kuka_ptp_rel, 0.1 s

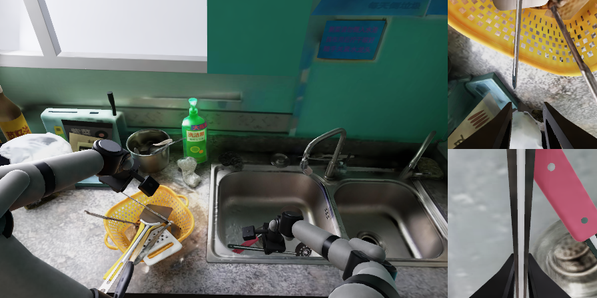R joints -43 27 -61 -66 -12 22 -57, 491 -160 18, -2 13 -99, 100 1 -2, 11. L joints 22 143 45 -120 27 12 -61, 505 308 321, 22 28 -93, -92 37 -11, 29. Camera -88 23 978, 76 -2 -65, 1 -100 3

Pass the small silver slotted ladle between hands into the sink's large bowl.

R: PTP_REL {A1 -0.08, A2 -0.05, A3 0.04, A4 0.09, A5 -0.02, A6 -0.05, A7 -0.13}
R: GRIP(0.0)
L: PTP_REL {A1 -0.12, A2 0.26, A3 0.17, A4 0.21, A5 0.34, A6 0.17, A7 -0.44}
L: GRIP(29.9)
